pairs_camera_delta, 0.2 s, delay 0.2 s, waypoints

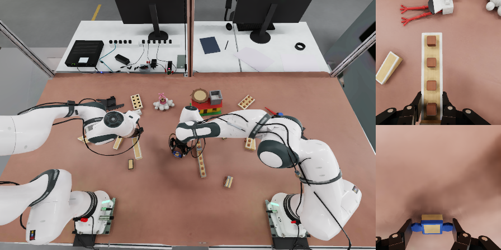R -67 188 1057, -24 78 57, 86 45 -25, 63. L -317 59 964, -9 23 97, 95 -26 15, 32. Camera 1046, -1 -44 -90

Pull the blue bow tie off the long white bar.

R: position x=-1 y=-4 z=+7 rotation rx=+1.9 ry=-0.5 rz=-0.4 grip=-40 | L: position x=+2 y=+0 z=-11 rotation rx=+1.5 ry=-0.1 rz=-2.0 grip=-32
